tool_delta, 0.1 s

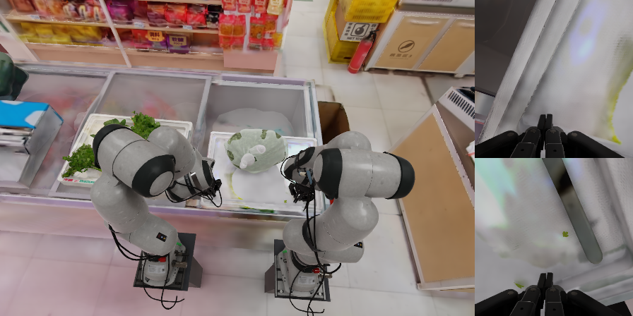R 307 1175 447, -17 96 -23, 85 3 -53, 5. L -99 1176 476, 25 96 -11, 90 -19 39, 5. Camera 1226, 1 86 50, 100 -2 0

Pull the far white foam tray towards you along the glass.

R498500472500500500540 L500504473500499500540
